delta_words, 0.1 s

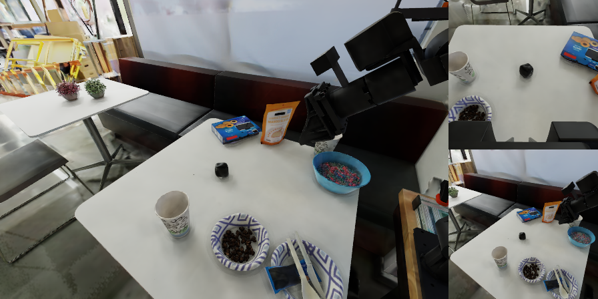R 182 248 359, -63 66 40, 55 1 84, 19. Camera 509, -2 60 80, 100 3 0

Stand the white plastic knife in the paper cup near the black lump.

R left 5 down 20 near 17 tipnear 12 cw 10 tipright 9 open 6
